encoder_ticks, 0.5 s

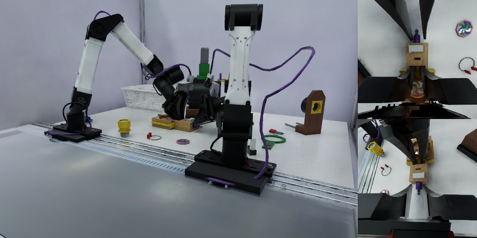R joints 17 104 41 11 -65 -37, 270 -66 43, -2 94 -33, 98 -5 -20, 30. L joints -35 108 61 -18 39 52, 277 16 35, -6 -71 -70, -100 8 0, 20. Camera -598 -497 284, 83 50 -23, 51 -86 0
2241,3237,2518,2178,1306,1630,30,1655,3272,2747,1845,2488,2636,20

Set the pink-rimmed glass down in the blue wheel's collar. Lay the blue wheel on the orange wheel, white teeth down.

2258,3053,2515,1907,1445,1578,45,1715,3113,2763,1597,2454,2694,32
